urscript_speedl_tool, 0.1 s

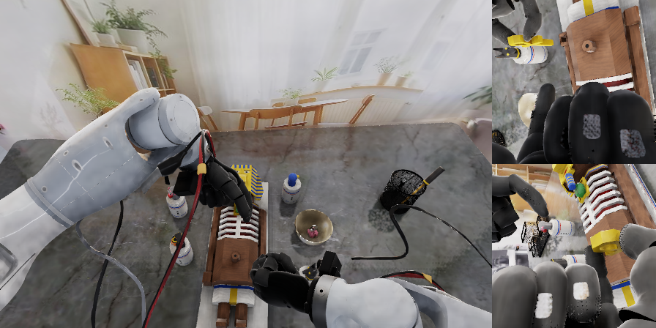R 51 574 237, 4 73 68, 99 6 -13, 23, tips -14 -133 215, 0 -156 196, -6 -114 116, 1 -118 100, 4 -112 83. L -16 507 296, 55 32 -77, 5 91 42, 58, tips -35 130 201, -24 201 194, -14 134 98, -5 130 90, 3 129 80. Camera 714, 0 75 66, 100 0 0

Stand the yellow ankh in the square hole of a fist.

speedl(in_tool([-0.025, -0.018, -0.001, -0.01, 0.04, -0.22]), a=5) # right
rq_move(255) # right
set_thumb([0.000, 0.000, 0.000]) # right
set_index([0.000, 0.000, 0.000]) # right
set_middle([0.000, 0.000, 0.000]) # right
set_ring([0.000, 0.000, 0.000]) # right
set_little([0.000, 0.000, 0.000]) # right
speedl(in_tool([0.000, 0.000, 0.000, 0.00, 0.00, 0.00]), a=5) # left
rq_move(89) # left
set_thumb([0.000, 0.000, 0.000]) # left
set_index([0.000, 0.000, 0.000]) # left
set_middle([0.000, 0.000, 0.000]) # left
set_ring([0.000, 0.000, 0.000]) # left
set_little([0.000, 0.000, 0.000]) # left
